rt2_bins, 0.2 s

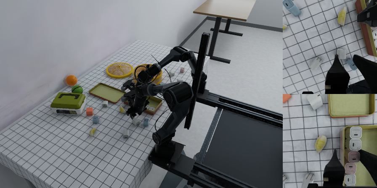R 302 70 38, 32 -1 -95, -6 -100 -1, 58. L 211 200 75, 28 -12 -95, -38 -92 1, 45. Camera -213 932 875, 37 -70 -61, -88 -47 1

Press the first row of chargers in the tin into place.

0 127 128 127 127 128 127 185 129 129 128 128 127 129 141
